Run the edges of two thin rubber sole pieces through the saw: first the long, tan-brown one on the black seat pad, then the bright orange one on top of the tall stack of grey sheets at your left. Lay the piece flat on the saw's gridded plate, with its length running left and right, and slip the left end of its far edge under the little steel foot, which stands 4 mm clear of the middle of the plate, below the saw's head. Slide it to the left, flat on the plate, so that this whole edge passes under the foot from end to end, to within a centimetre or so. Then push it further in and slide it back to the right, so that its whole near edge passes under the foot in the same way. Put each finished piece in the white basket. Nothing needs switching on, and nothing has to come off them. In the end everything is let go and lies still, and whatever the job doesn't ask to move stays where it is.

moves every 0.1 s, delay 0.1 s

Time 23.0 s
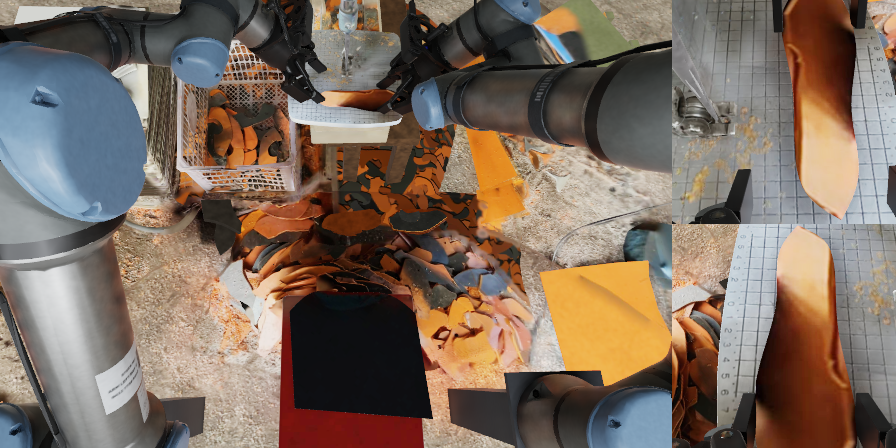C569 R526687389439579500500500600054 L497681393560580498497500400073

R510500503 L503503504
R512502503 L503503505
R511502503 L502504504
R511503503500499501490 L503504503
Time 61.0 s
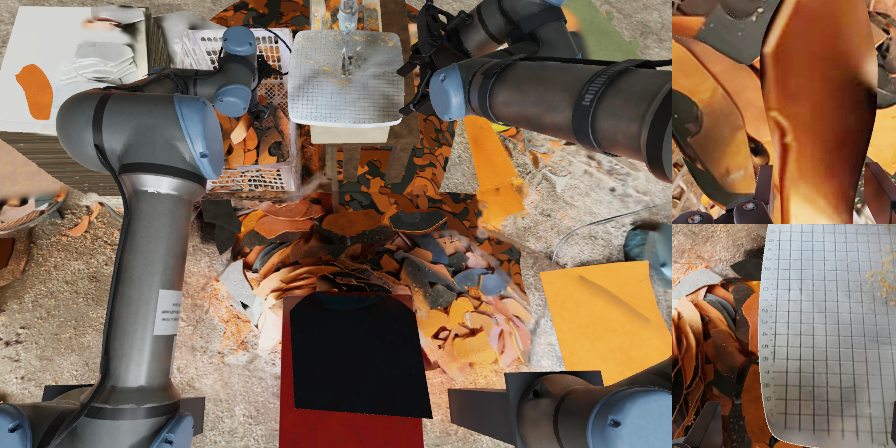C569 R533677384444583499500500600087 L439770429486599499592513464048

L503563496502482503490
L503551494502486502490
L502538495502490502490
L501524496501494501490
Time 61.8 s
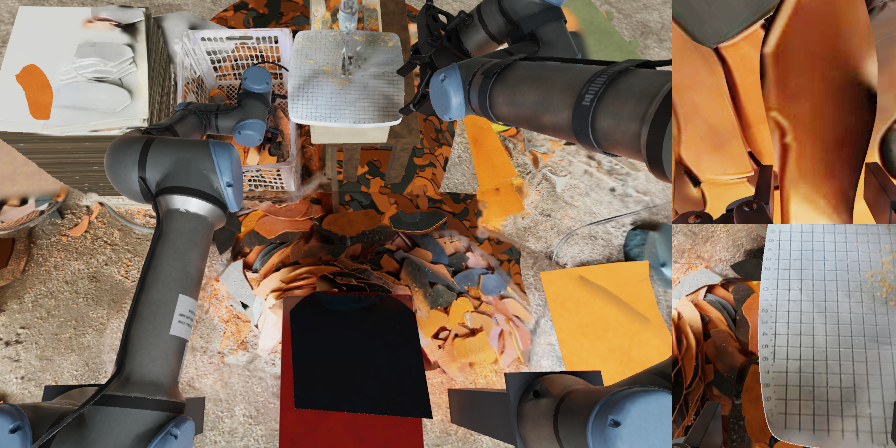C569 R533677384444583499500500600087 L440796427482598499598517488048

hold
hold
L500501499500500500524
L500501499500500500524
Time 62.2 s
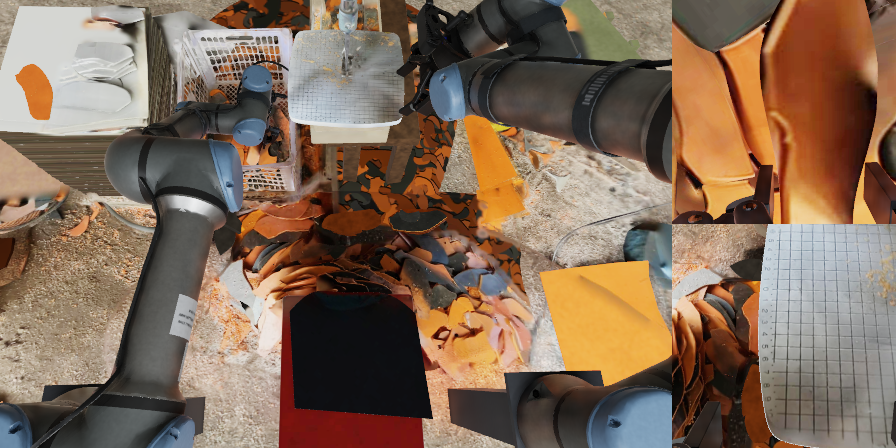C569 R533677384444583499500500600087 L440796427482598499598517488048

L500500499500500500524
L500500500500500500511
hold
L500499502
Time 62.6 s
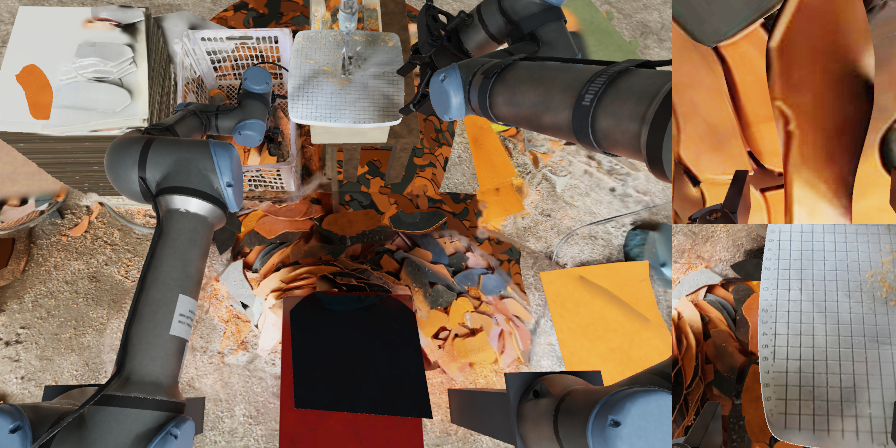C569 R533677384444583499500500600087 L440796427482598499598517488072

hold
hold
hold
hold
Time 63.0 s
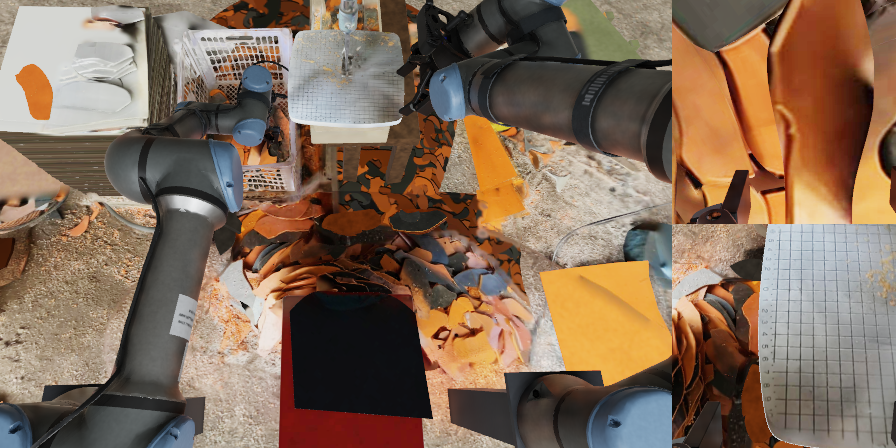C569 R533677384444583499500500600087 L440796427482598499598517488072

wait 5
L499492502500501499500
L499470507500504498500
L497439515499508497500
L496407520499512496500
L494386517498515494500
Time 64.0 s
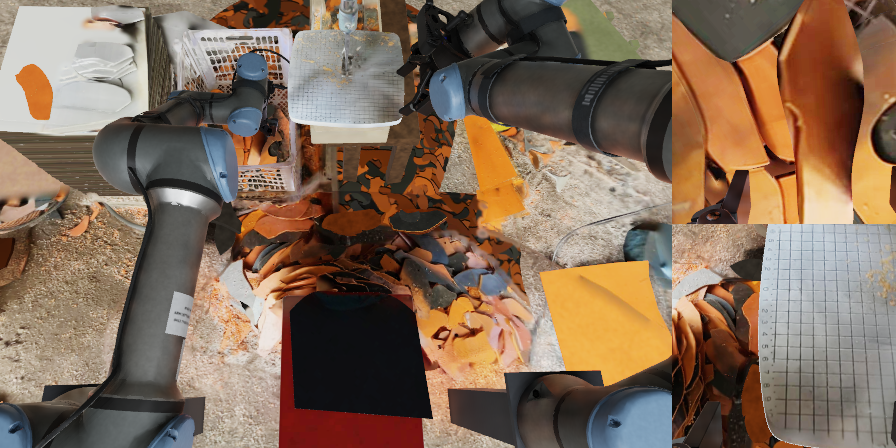C569 R533677384444583499500500600087 L440783430485599499597515481072

L493371509499517493500
L492366499499517493500
L493369488500517494500
L493381480500516494500
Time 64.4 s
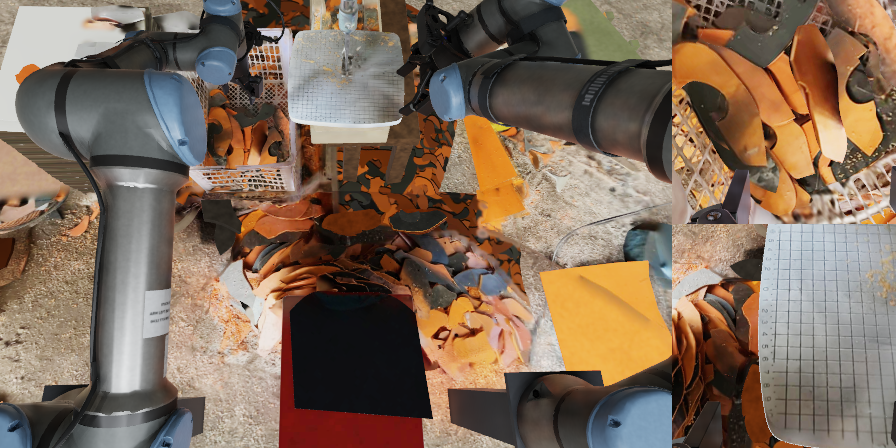C569 R533677384444583499500500600087 L437738432493600499592506461072

L494398477500515494500
L495422477500512495500
L498451484500507497500
L499478492501503499500
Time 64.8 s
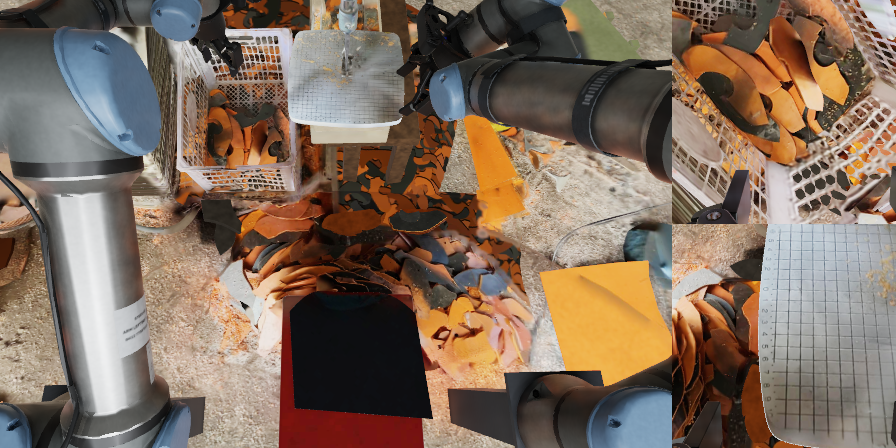C569 R533677384444583500500500600087 L436704424500600499584500446072

L499494499
L499498500
L499497501
L499497500
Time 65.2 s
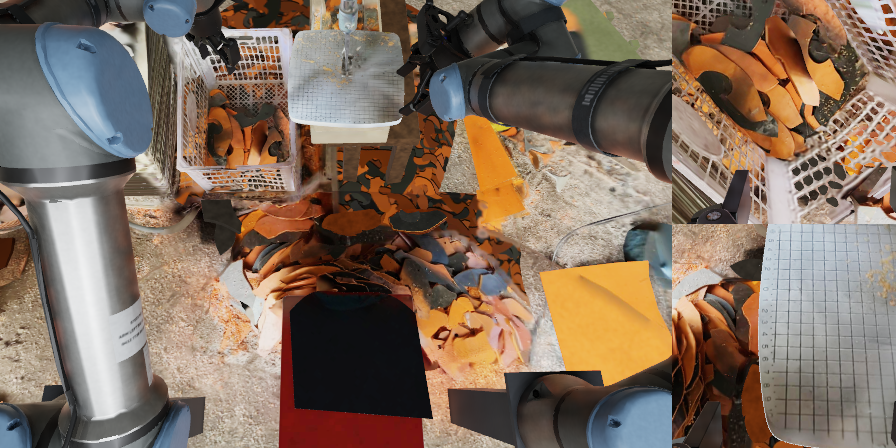C569 R533677384444583500500500600087 L436701423500600500583500444072

L499498500
hold
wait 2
L486496502500496500500
L447488506500486500500
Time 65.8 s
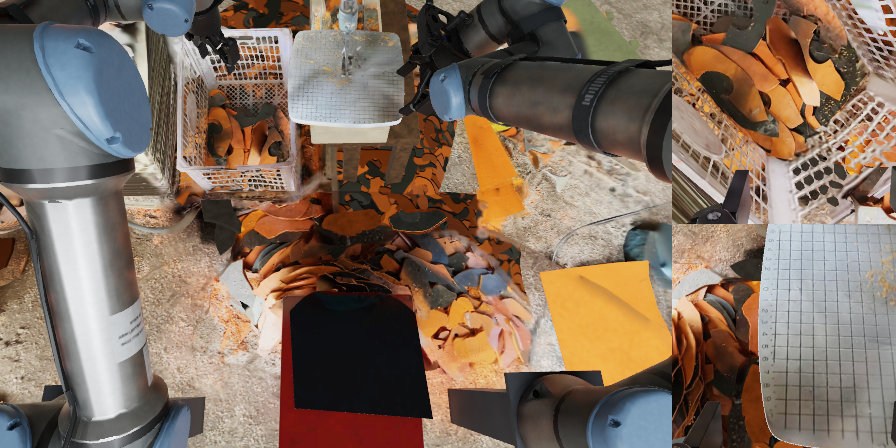C569 R533677384444583500500500600087 L435700423500600500583500445072

L395476506499472500500
L349466500500460500500
L394475497500472500500
L384473487500469500500
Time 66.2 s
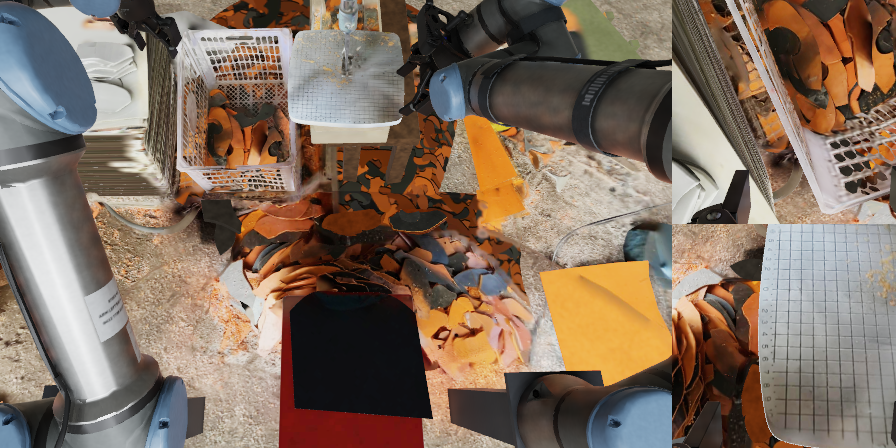C569 R533677384444583500500500600087 L397692424500600500597500476072

L370470474499465500500
L385474476500469500500
L403476471500473500500
L414479469500475500500
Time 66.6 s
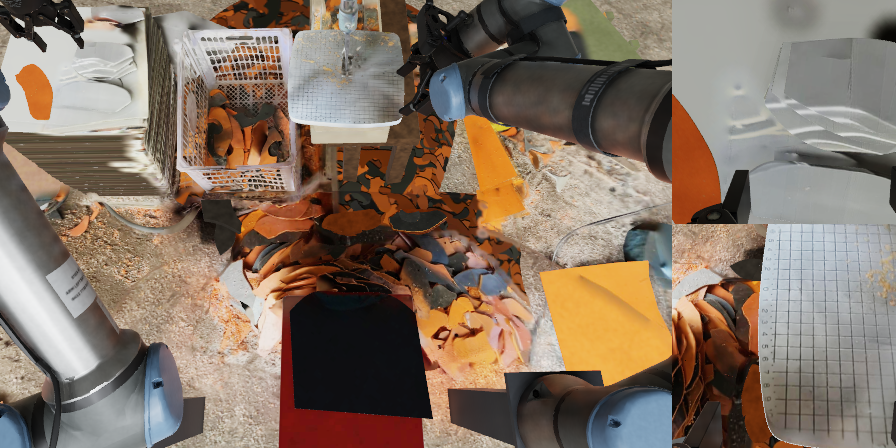C569 R533677384444583500500500600087 L357682417500600500599500514072

L413479467500475500500
L462490484500489500500
L492497496
hold
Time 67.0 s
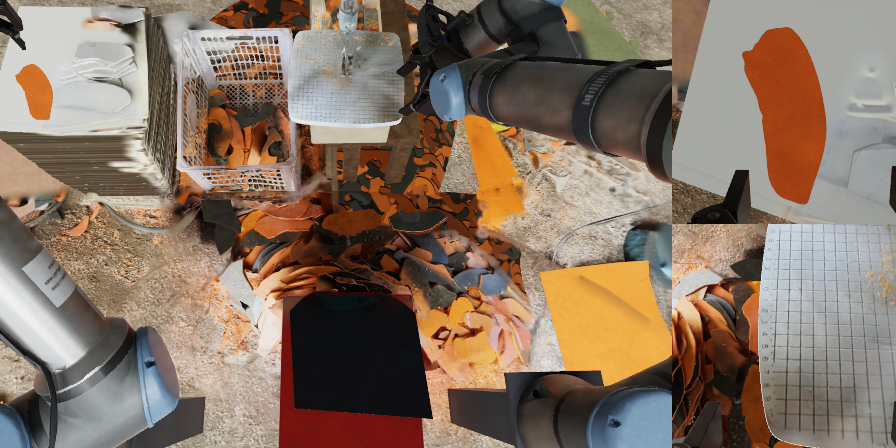C569 R533677384444583500500500600087 L333677409500600500593500537072

hold
hold
L500516498
L499551490
L500582481
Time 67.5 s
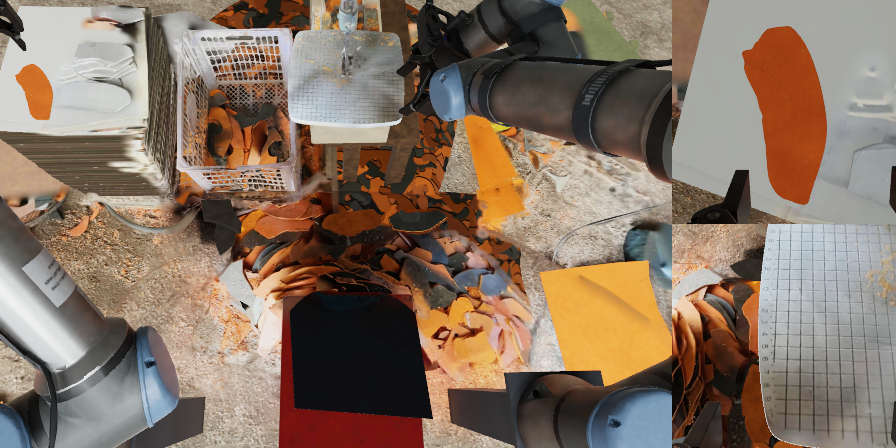C569 R533677384444583500500500600087 L333680408500600500593500537072

L501577479
L502541488
L501513496
L500502499
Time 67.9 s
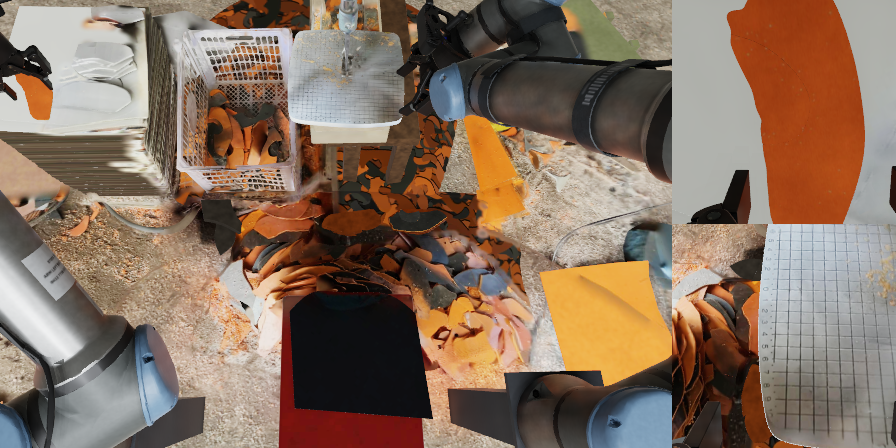C569 R533677384444583500500500600087 L333701403500600500593500537072

L500502499
L500502499
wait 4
L500504500
L500507500
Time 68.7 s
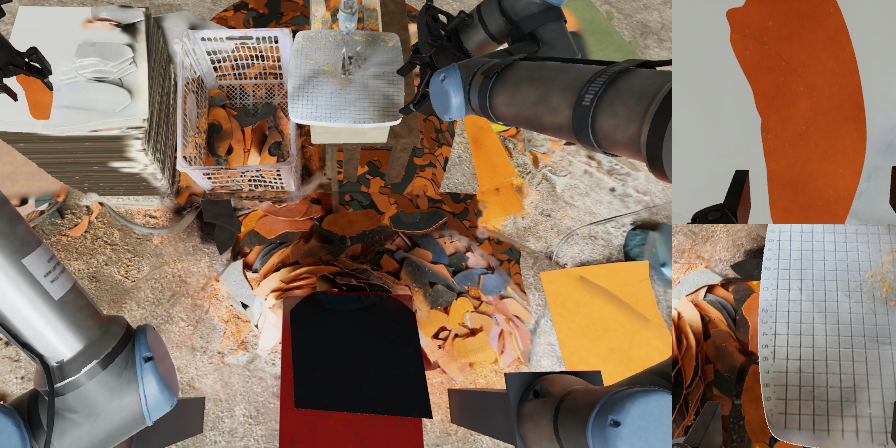C569 R533677384444583500500500600087 L333702403500600500593500537072

L500511500
L500511500
L500509500
L500506500
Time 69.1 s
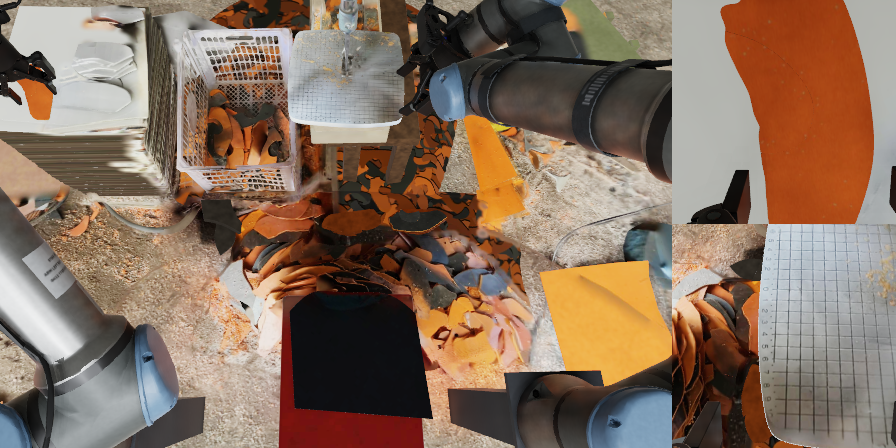C569 R533677384444583500500500600087 L333705403500600500593500537072

L500503500
hold
L500500500500499500478
L500500500500499500478
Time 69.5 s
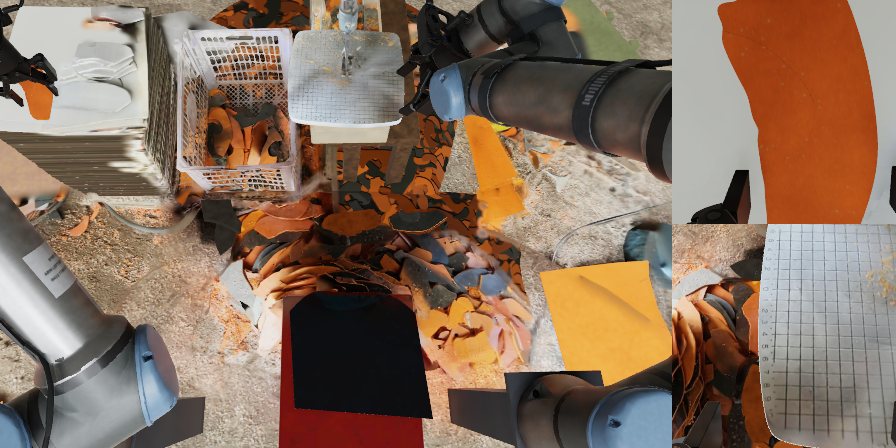C569 R533677384444583500500500600087 L333706403500600500593500537071

L500500500500499500480
L500500500500500500493
L500500499500500500493
L500500499500500500493
hold
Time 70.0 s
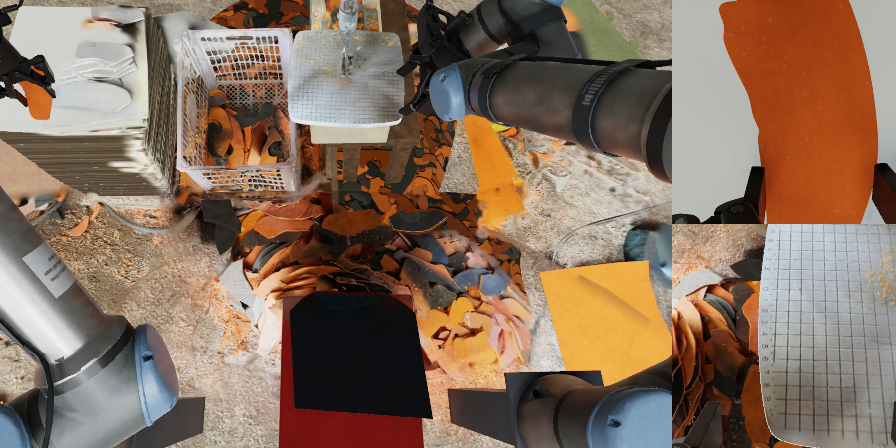C569 R533677384444583500500500600087 L333706403500600500593500537057

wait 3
L500498500
L500495500
L500489499
L500484499
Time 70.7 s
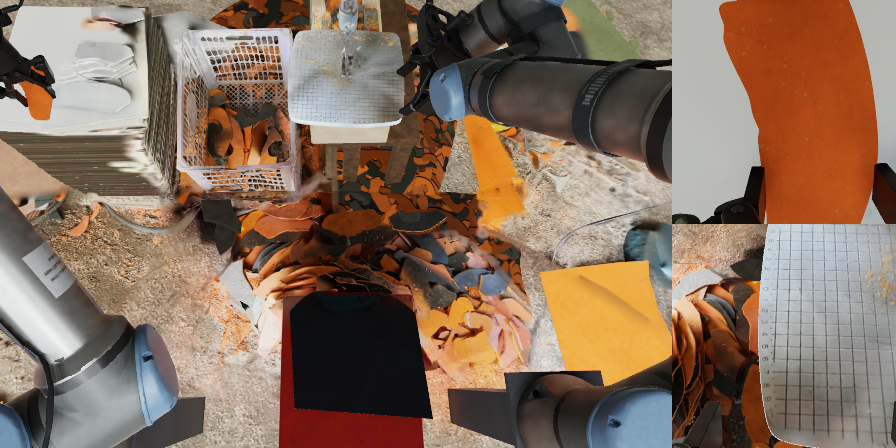C569 R533677384444583500500500600087 L334706402501600499593500537057

L500486500
L500487498
L500485497
L500487498
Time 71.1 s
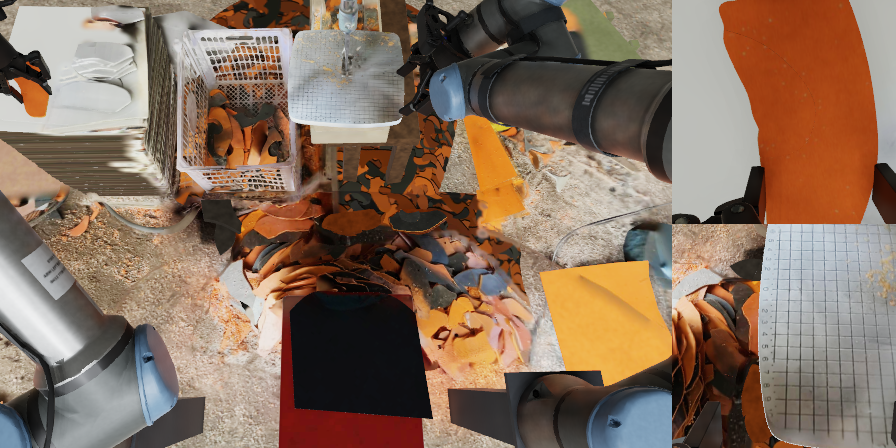C569 R533677384444583500500500600087 L334702402501600499593500537057

L501487497
L501487496
L501487496
L501488495
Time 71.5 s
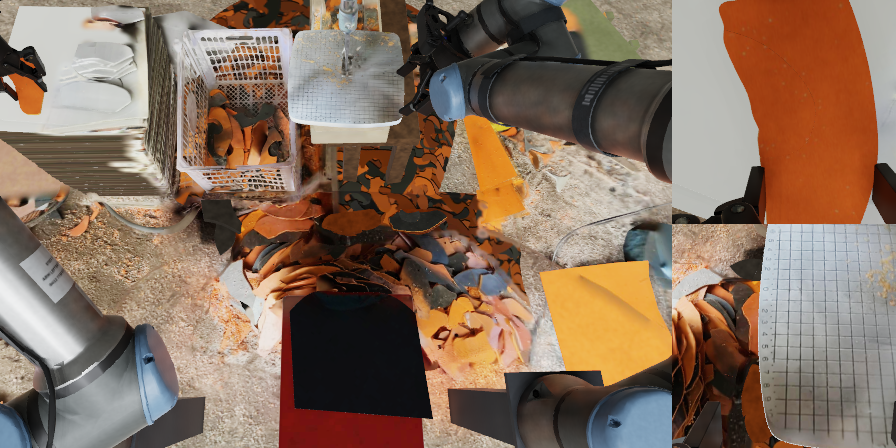C569 R533677384444583500500500600087 L334697400501600499593500537057

L502487494
L501488495
L500493498
L499497500
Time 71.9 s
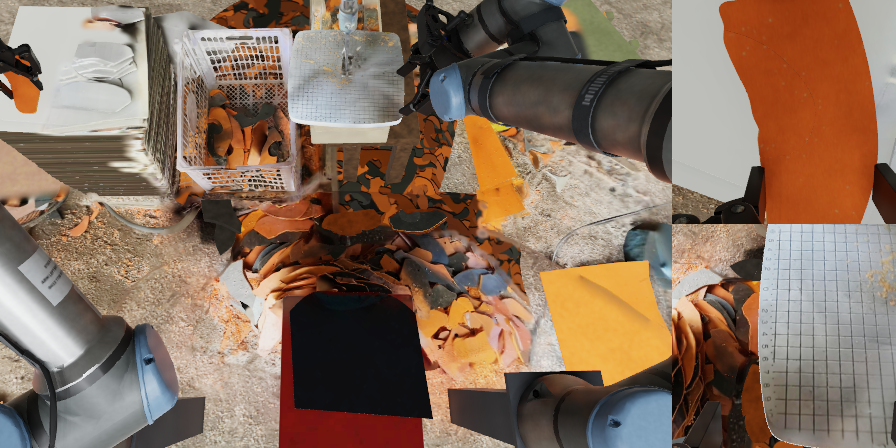C569 R533677384444583500500500600087 L335694399501600499593500537057

L499497500
L499497500
L499497501
hold
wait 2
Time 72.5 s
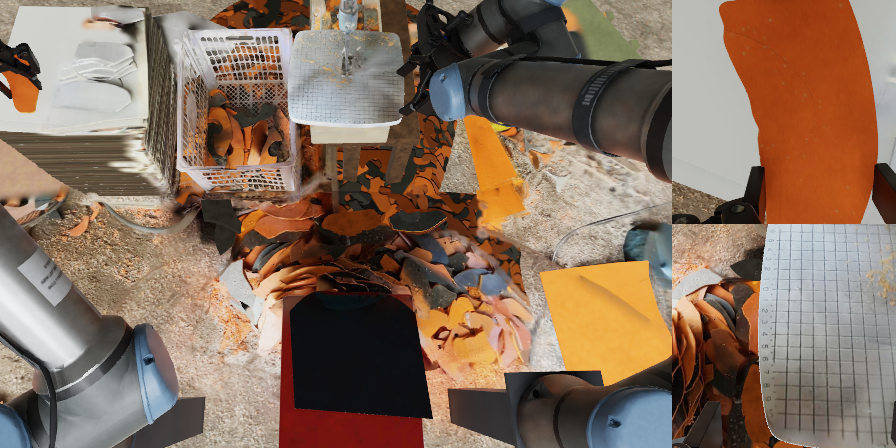C569 R533677384444583500500500600087 L334694399500600500593500537057

hold
L506499502500502500490
L522498508500508500490
L547496516500518500490
L573495522500527500490
L596493524500535500490
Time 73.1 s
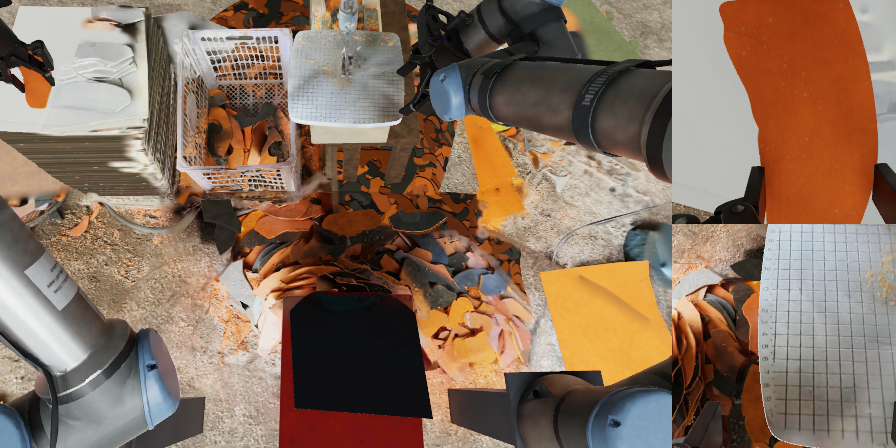C569 R533677384444583500500500600087 L345692402500600500597500524057

L615492522500541500490
L630490517500546500490
L641490508500550500490
L648489498500552500490
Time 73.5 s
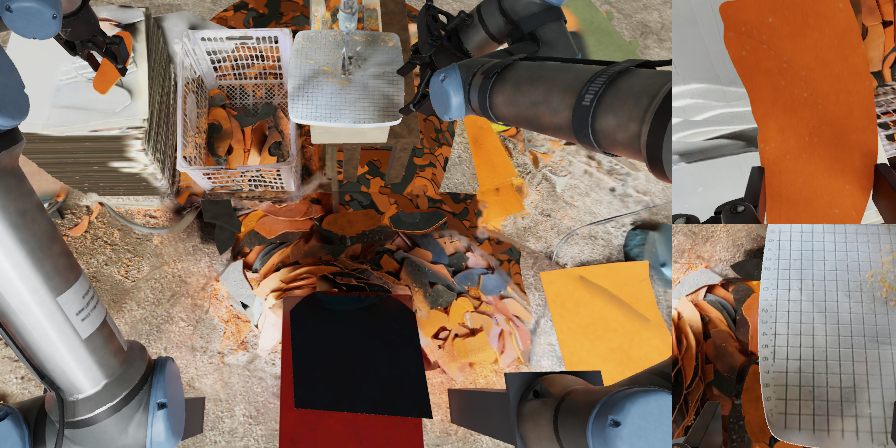C569 R533677384444583500500500600087 L387689409500600500596500472057

L651489487500554500490
L648489476500553500490
L641490466500552500490
L631490458500549500490
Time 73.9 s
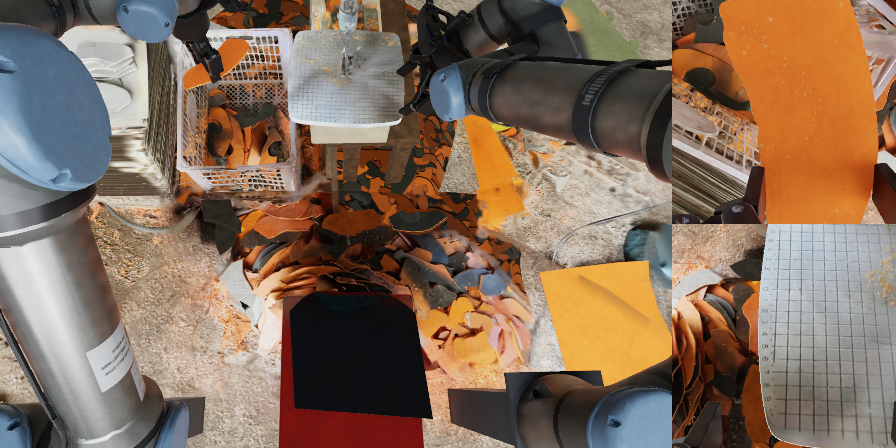C569 R533677384444583500500500600087 L441685404500600500557500418057

L617491454500545500490
L600492454500540500490
L580494458500533500490
L559496465500525500490
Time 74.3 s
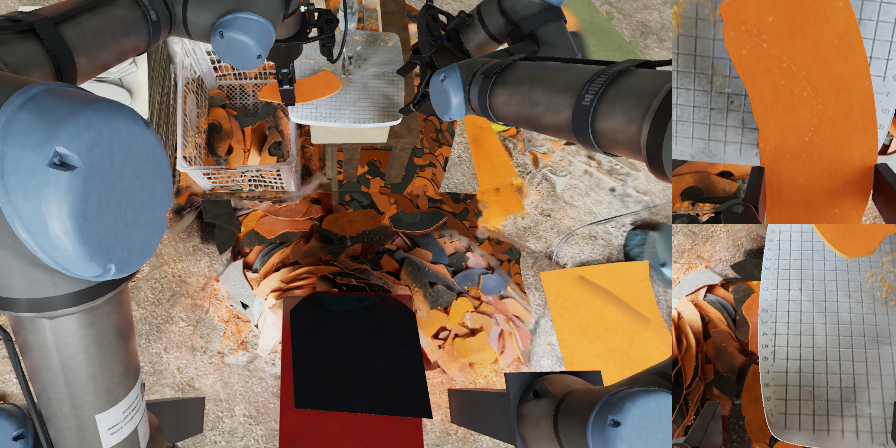C569 R533677384444583500500500600087 L483682388500600500505500400057

L536498477500515500490
L516499489500507500490
L504500497
hold
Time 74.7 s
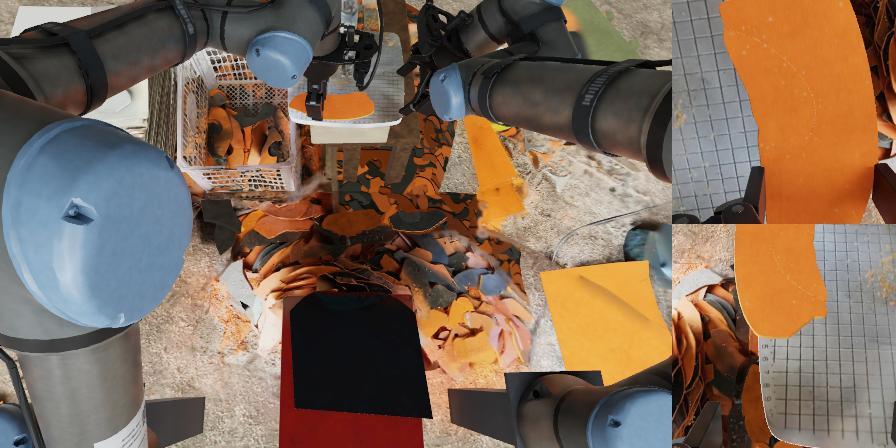C569 R533677384444583500500500600087 L495681380500600500487500401057

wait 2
L500503505
L500505510
L500507514
L499509513
L499511512
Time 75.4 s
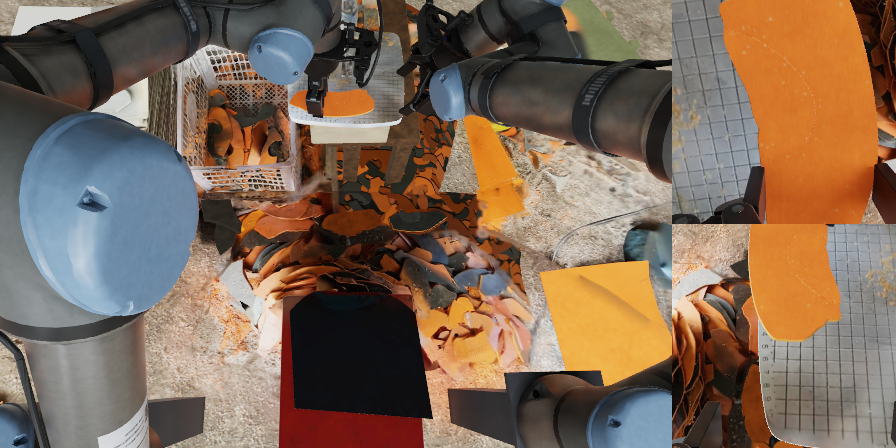C569 R533677384444583500500500600087 L495682383500600501486501401057

L499512511
L499514509
L499515507
R495502499500499500500 L499513503
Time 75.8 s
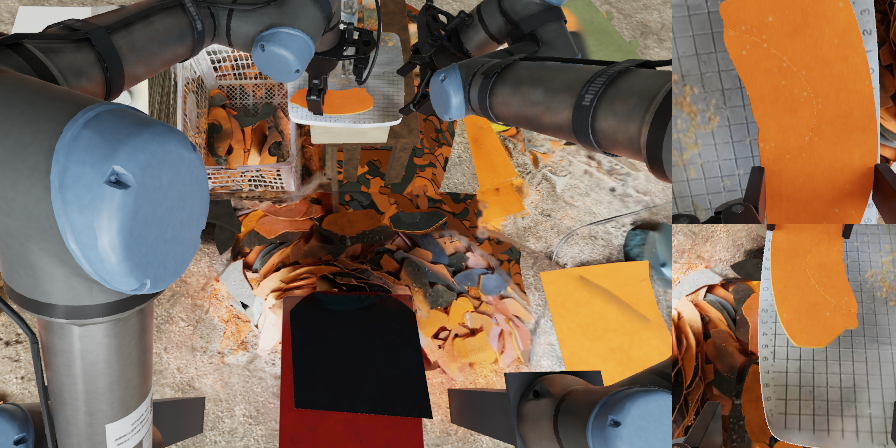C569 R533677384444583500500500600087 L495686387500600500486500401057

R489504499500498501500 L500509502
R485507500500496502500 L500505500499499500516
R484507501500495503500 L499504500499499500516
R490505501500497502500 L499501500499499500516
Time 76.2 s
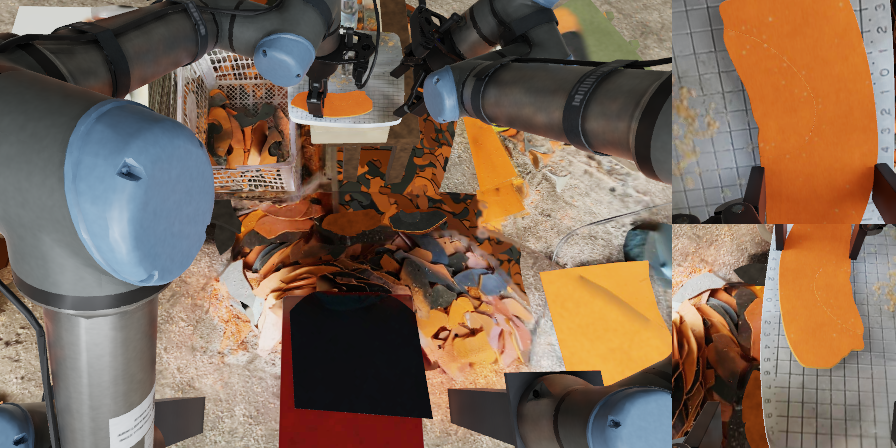C569 R530678384443582498497500600087 L495689387500600500487500401062

R490505500500497501500 L499499501500500500505
R489506501500496502500 L500497500
R485509501500494502500 L502496500499500493500
R486509501500495503500 L505496499498500487500
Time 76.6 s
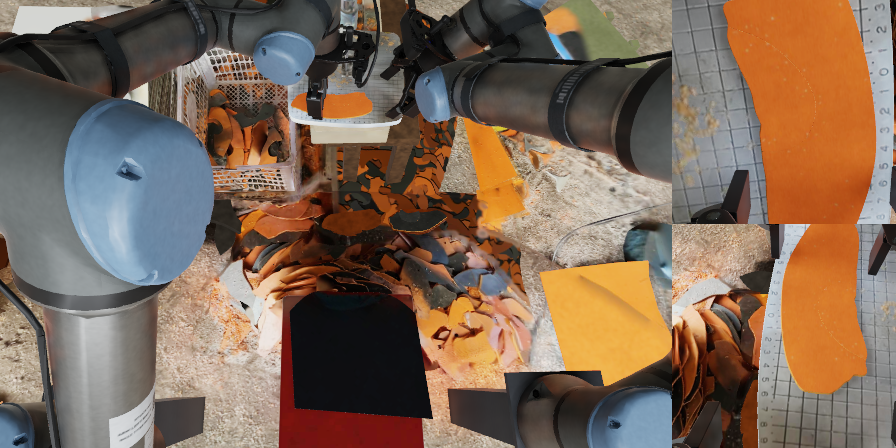C569 R525680384441581495492500600087 L495688387501600500487500401072

R491506501500497501500 L503498500499500488500
R492505501500498501500 L500497500499500489500
R491505502499498501500 L497496500499500487500
R490507501 L497495500498500486500
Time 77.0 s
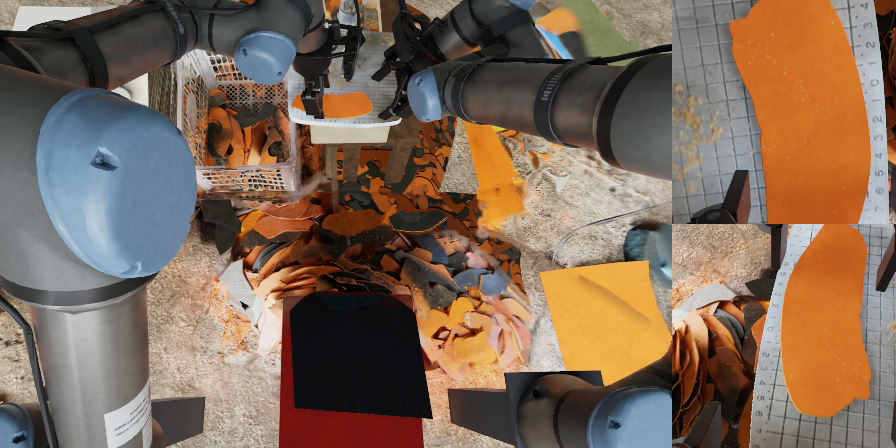C569 R522682384440579492487500599087 L496687387516599498487500401072

R491506502 L497495500498500487500
R492506501 L497495501498500489500
R493505502 L497495500499500489500
R494505501 L498496500499500490500
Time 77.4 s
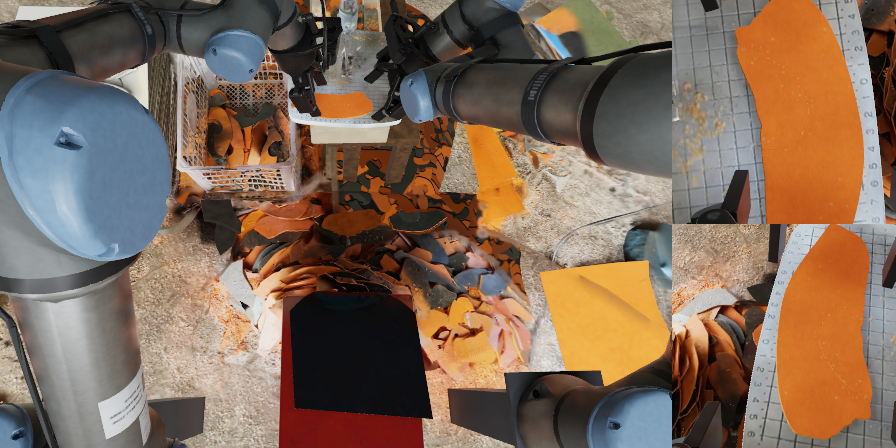C569 R519684385439579491486500599087 L495685387532594495487499401072

R495504502 L498496500499500491500
R495505502 L498496501499500492500
R495504502 L498496500499500493500
R495504501 L498497500499500494500
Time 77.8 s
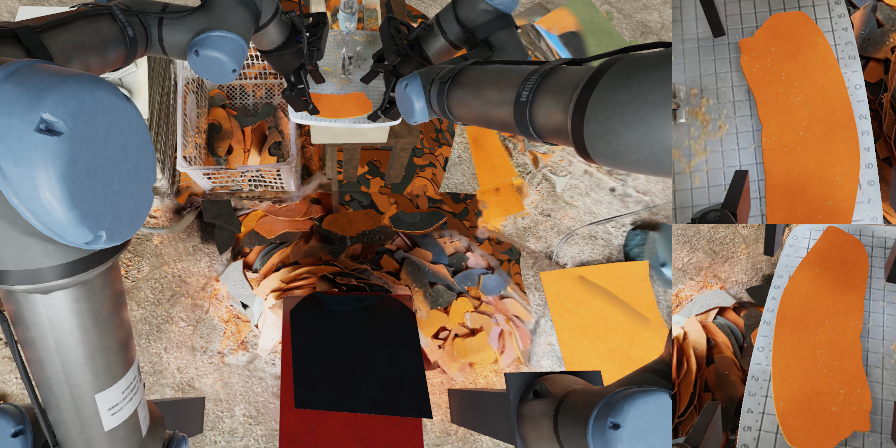C569 R517685385439579491486501599087 L495684387543590494486500401072

R496503501 L498497500499500495500
R496504501 L498497500500500495500
R497503501 L498498500500499496500
R497503501 L499498500500499497500
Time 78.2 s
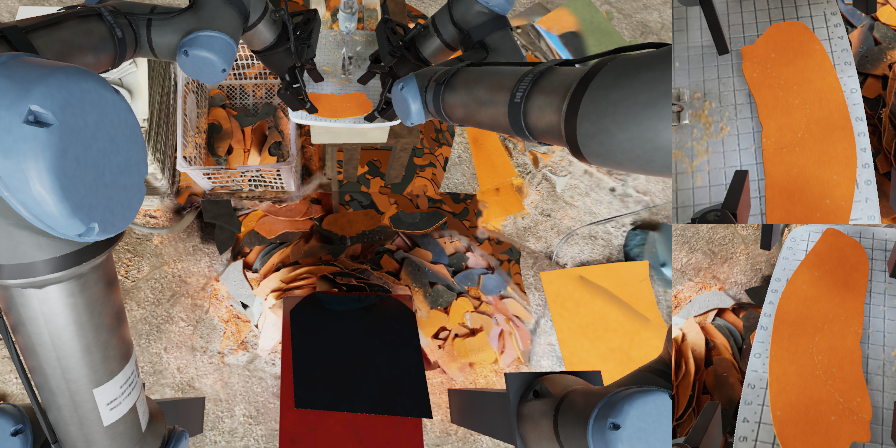C569 R515686385439579491486501599087 L494682387549587493486500401072

R498502502 L499498501499500497500
R497503502 L499498501499500497500
R498503502 L499499501
R498503501 L499500500500500498500
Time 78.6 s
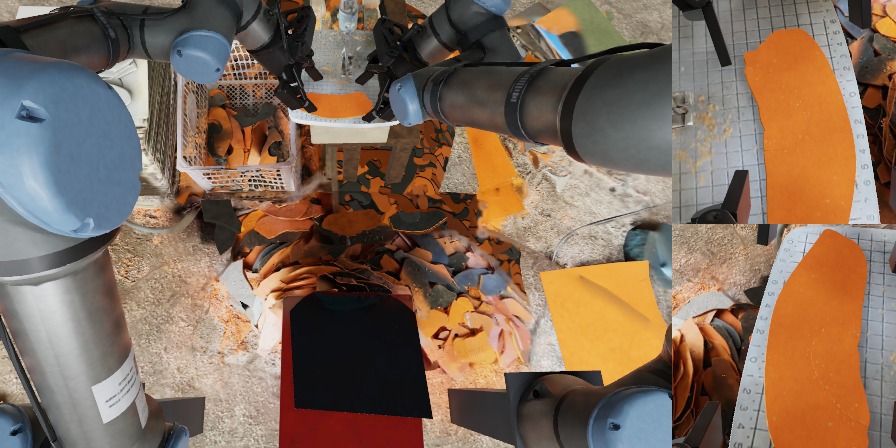C569 R514687386439579491486500599087 L494681387552585493487500401072

R498502501 L499500500500500497500
R497502501 L498499500500500497500
R497503501 L499498500499500497500
R498503501
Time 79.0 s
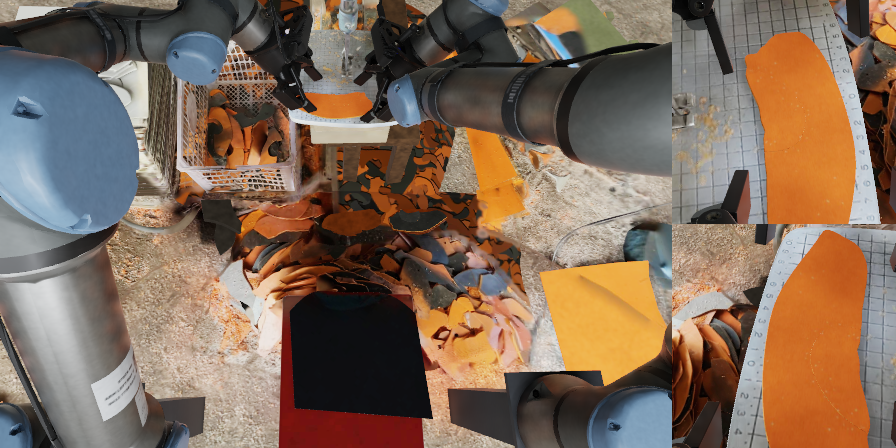C569 R513687386439579491486501599087 L494681387555583493487500401072

R498503501 L499498500499500497500
R498502502
R498502502 L499498500500500497500
R499502501
